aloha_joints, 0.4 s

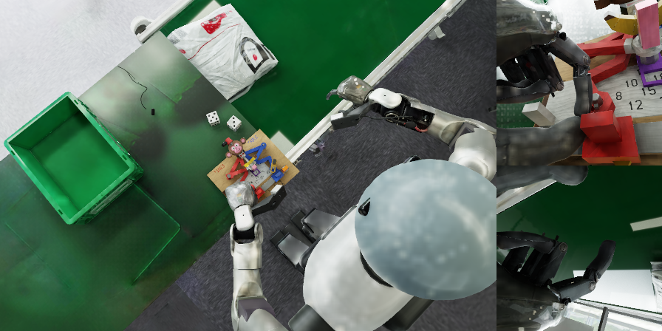R joints 3 -45 13 -111 37 18 18, 347 -341 128, 18 17 -97, 98 -1 18, 53, tips 95 90 104, 39 160 136, 15 103 70, -4 109 76, -20 105 68. L joints -16 11 -43 -89 -57 -29 17, 324 79 47, -6 -17 -98, -94 34 -1, 0, tips 88 -116 93, 39 -123 124, 15 -102 70, -3 -112 70, -17 -107 70. Camera 246 168 1236, 14 -12 -98, -68 -73 -1
[-0.282, 0.192, -0.751, -1.560, -0.991, -0.503, 0.301, 0.00, 0.088, -0.116, 0.093, 0.039, -0.123, 0.124, 0.015, -0.102, 0.070, -0.003, -0.112, 0.070, -0.017, -0.107, 0.070, 0.052, -0.781, 0.223, -1.931, 0.645, 0.310, 0.310, 0.59, 0.095, 0.090, 0.104, 0.039, 0.160, 0.136, 0.015, 0.103, 0.070, -0.004, 0.109, 0.076, -0.020, 0.105, 0.068]

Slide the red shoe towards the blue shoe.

[-0.284, 0.186, -0.755, -1.556, -0.994, -0.501, 0.305, 0.00, 0.088, -0.116, 0.093, 0.039, -0.123, 0.124, 0.015, -0.101, 0.070, -0.003, -0.112, 0.070, -0.017, -0.107, 0.070, 0.052, -0.781, 0.223, -1.931, 0.646, 0.310, 0.310, 0.65, 0.095, 0.091, 0.104, 0.039, 0.159, 0.136, 0.015, 0.103, 0.070, -0.004, 0.109, 0.076, -0.020, 0.105, 0.068]
